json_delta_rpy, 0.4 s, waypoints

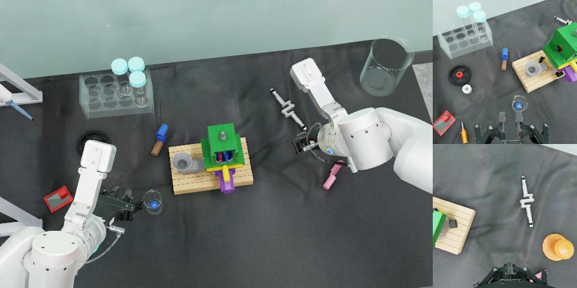R 552 -155 120, 48 17 -86, 37 -93 2, 0. L 447 204 173, 66 -26 -71, -38 -93 0, 15. Camera 86 69 1083, 44 -5 -90, -11 -99 0

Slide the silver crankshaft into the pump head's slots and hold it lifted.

{"right": {"position": {"x": 53.8, "y": -44.6, "z": -52.9}, "rotation": {"roll": -0.3, "pitch": 0.9, "yaw": 5.5}}, "left": {"position": {"x": 0.0, "y": 0.1, "z": 0.1}, "grip": 0.21}}
